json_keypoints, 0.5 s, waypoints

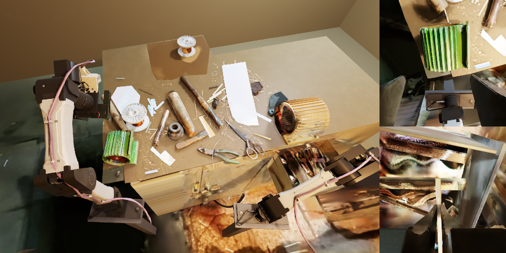R 220 -759 71, 14 -33 -93, -91 -41 1, 5. L 275 358 455, 45 0 -89, 1 -100 1, 87. Camera -149 -11 1064, 54 2 -84, 4 -100 0
{"right": {"points": [202.9, -719.5, 182.6, 231.2, -754.1, 70.5, 208.3, -764.6, 70.8]}, "left": {"points": [220.1, 358.7, 562.1, 275.1, 304.9, 455.6, 274.0, 411.9, 454.7]}}

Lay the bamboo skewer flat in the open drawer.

{"right": {"points": [203.3, -734.2, 151.9, 231.8, -771.0, 40.8, 213.8, -779.6, 40.8]}, "left": {"points": [220.1, 358.7, 562.2, 275.2, 304.9, 455.7, 274.1, 411.9, 454.9]}}
